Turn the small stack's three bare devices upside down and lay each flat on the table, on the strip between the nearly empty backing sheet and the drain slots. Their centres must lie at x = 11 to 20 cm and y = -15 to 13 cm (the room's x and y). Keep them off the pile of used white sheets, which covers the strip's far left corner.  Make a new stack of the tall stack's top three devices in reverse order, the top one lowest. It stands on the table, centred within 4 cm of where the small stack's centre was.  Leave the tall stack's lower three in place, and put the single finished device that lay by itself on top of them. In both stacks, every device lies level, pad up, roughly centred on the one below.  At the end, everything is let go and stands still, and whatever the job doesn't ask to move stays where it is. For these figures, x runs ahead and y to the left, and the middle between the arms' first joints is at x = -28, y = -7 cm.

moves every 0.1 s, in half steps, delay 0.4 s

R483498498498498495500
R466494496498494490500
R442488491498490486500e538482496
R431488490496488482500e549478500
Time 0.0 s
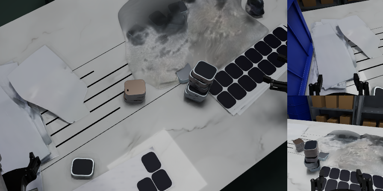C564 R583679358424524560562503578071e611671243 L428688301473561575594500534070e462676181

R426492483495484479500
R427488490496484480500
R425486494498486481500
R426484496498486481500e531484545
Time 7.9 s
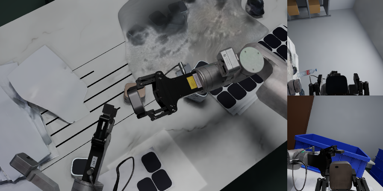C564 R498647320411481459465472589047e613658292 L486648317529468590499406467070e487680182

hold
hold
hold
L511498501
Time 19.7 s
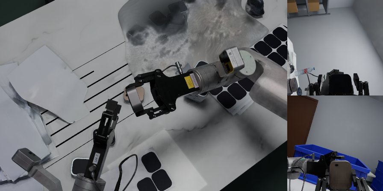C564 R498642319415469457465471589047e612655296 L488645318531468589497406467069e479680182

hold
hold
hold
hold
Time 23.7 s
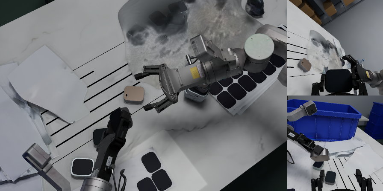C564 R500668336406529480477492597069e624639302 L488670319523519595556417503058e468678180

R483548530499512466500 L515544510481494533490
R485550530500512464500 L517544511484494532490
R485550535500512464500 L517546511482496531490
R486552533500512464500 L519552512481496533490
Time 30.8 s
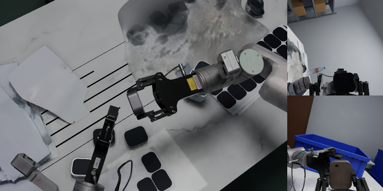C564 R498648319411481459465472589047e617652296 L487651317531475592507404471070e469677178

R499492502e504488511 L504488502504500491500
R499494502e505486512 L504488502504502491500
R501496503 L504496502
R501494503
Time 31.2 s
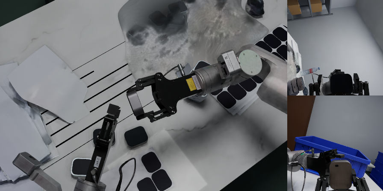C564 R498646319412479458465471589047e617652296 L488649317530470590502405468070e470678179

R499496502
hold
hold
hold
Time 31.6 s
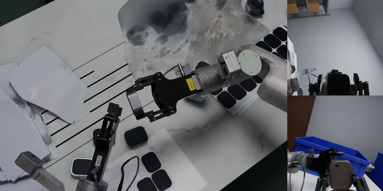C564 R498646319412478458465470589047e617651297 L488647317530467590497406466070e471678180

hold
hold
L508498502
L516496504
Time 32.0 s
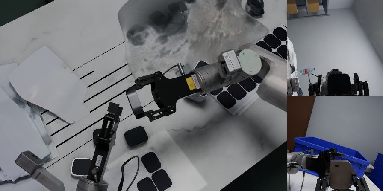C564 R498646319412478458465470589047e617651298 L488647317530467590497406466070e472678180

L530492506
L540488509
L534490508
L521492506
Re504490506 L508496502502500501460
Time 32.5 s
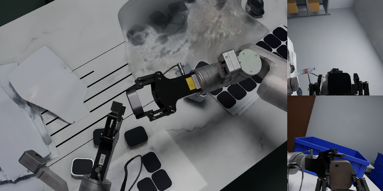C564 R498646319412478458465470589047e617651298 L491647318530467590497406467070e473679180

Re504490506 L502498501502500501460
L499500502500498500460
L500500500500498500460
L500500500500500500460
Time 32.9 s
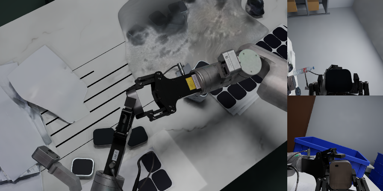C564 R498646319412478458466470589047e617651298 L496645320530467589497406466064e476679182

L498500499499500502460
R501500498498500499516
R501500498500500500516
R500500500500500500514
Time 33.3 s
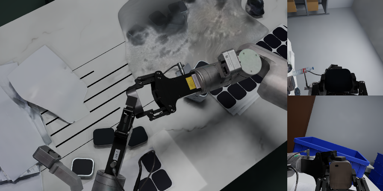C564 R498645319412478458466470589047e617650298 L497645320530466589497406466058e476680182

hold
hold
hold
hold
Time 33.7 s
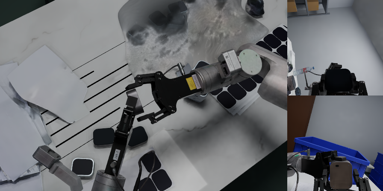C564 R498646319412478458465470589059e618649298 L497645320530467589497406466058e476680182

R512498504 L493502496
R522498509 L483504494
R541504521497506492500 L464512487497498510490
R552508530496514487500 L453520481494496517490
R555518534494522477500 L450530479489492526490
R552528535492524471500 L453536479486492533490
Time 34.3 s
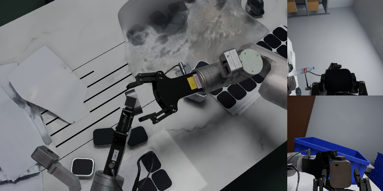C564 R499645319412478458465471589061e619648298 L496645319530467589497406466058e475679182

R550530534490524470500 L454538479484492537490
R547528535490526470500 L453538481482492536490
R547528532490526470500 L453540483480492535490
R545528531490526470500 L452540485480492535490
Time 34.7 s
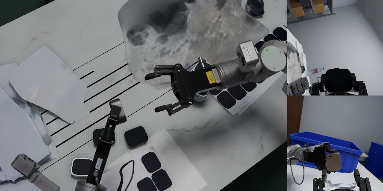C564 R508648326406487470473478594061e629641296 L487650316531477592512405472058e469677177

R543528530490526470500 L453540486481490533490
R541528530490526470500 L454542488481490533490
R539528529490524470500 L454544488479490532490
R538528528490524470500 L454542488479490532490
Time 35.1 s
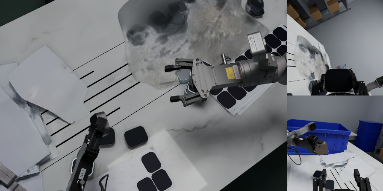C564 R517653334401505490489490599061e640627292 L477659312529498596538409486058e461672171

R537526530490526470500 L456540489481490533490
R536526527490524470500 L455540491479490532490
R535528529492524471500 L455538491479492532490
R534528530492526471500 L457538492479492532490
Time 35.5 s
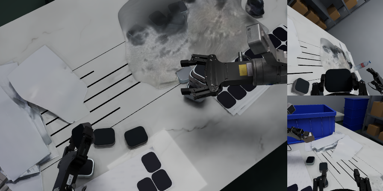C564 R525659341404525508508499600061e645613290 L467668310520518596560420503058e455669168

R534528530492524471500 L458538490479492532490e490500511
R531526531491524473500 L462536490480492530490e494502513
R530526533492524476500 L462534490480492530490
R528528530492524476500 L462534490479494532490
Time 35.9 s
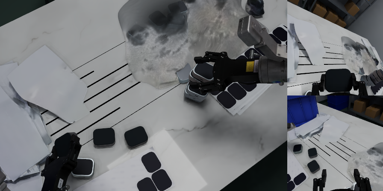C564 R533666348415547523528503596061e647604289 L457677308506536593576438519058e451666168

R518520522493518483500 L462530487480494530490
R505506512497510492500 L468528488482494527490
R504504511498506495500 L478520491486496520490
R498500504 L483516494488498514490
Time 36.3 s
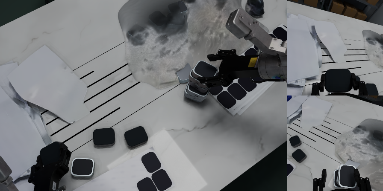C564 R541674355432566534546502589061e647604289 L448685305490550586587462532058e448666171

R496496504 L483514494491498513490
R496496503 L485514495492500512490
L487512494493500510490
L487508496493498510490
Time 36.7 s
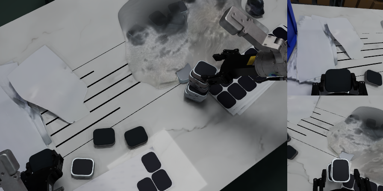C564 R543677357440572536552501585061e646608290 L442690303477557579590482539058e446666173

L493508496495498506490
L494506499496500504490
L493508496495500506490
L491508496494498508490
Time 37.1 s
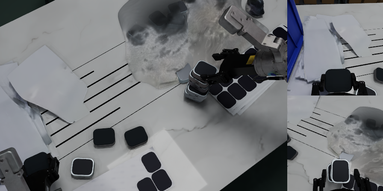C564 R543677357440572536553501585061e646609290 L439692301472559575591492541058e445665174

L495508497
hold
hold
hold
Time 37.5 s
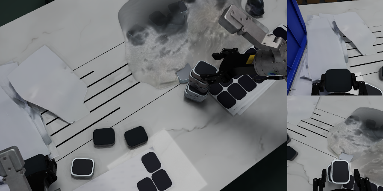C564 R543676357440571536553501585061e646609290 L437693300468561573591498542058e444666175

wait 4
R496510504498502495500
R491522509494504490500
R484530510494504495500
R484536510496504496500
R493536501
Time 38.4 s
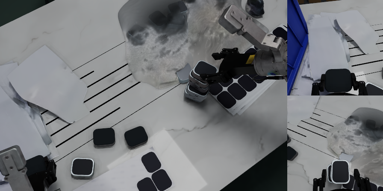C564 R543677358441572536553500585061e645610290 L437694300467561572591499542058e444666176

R494526499
R500514500500500500460
R501508498500500500460
R501504498500500500460
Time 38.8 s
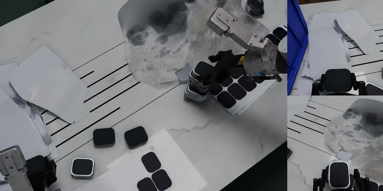C564 R542683359447577535555500583061e642620293 L437694300467561572591499542058e444666176

R502504496498500499460
R502504496498500499460
R502504496498500499460
R501496498
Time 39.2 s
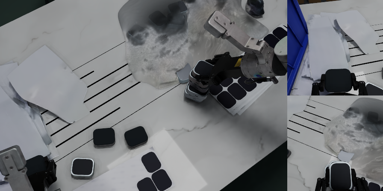C564 R541685360446576536555500583047e642622293 L437694300467561572591499542058e444666176

R501486498
R487468500
R473452504
R443460503500502504490
